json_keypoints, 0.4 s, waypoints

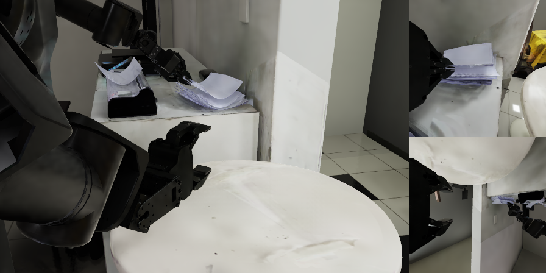R 306 -150 212, 70 72 0, 0 -1 100, 70. L 404 485 188, 71 25 -66, -66 -9 -74, 3. Camera 164 -751 462, 22 91 -35, 97 -23 0
{"right": {"points": [222.7, -235.9, 211.6, 306.4, -149.6, 167.3, 306.4, -150.2, 257.0]}, "left": {"points": [319.1, 455.1, 267.3, 396.7, 483.5, 179.6, 411.9, 485.6, 196.6]}}

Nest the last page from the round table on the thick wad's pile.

{"right": {"points": [222.8, -235.9, 211.6, 306.4, -149.6, 166.9, 306.4, -150.2, 257.4]}, "left": {"points": [318.1, 455.5, 262.0, 396.5, 483.6, 175.0, 409.8, 485.5, 189.9]}}
